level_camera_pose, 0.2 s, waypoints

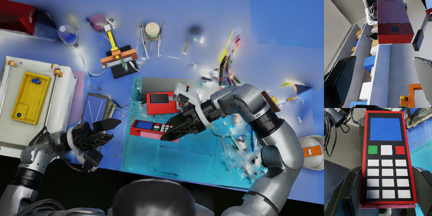R 14 683 35, -85 34 -40, 13 87 48, 50. L -114 680 43, 94 -25 22, 10 85 52, 70. Camera 873, 1 99 14, 100 -1 0
R504671259415534460513587548050 L472670261594475522510585552070

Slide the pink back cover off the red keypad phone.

R501667260414533460510585551035
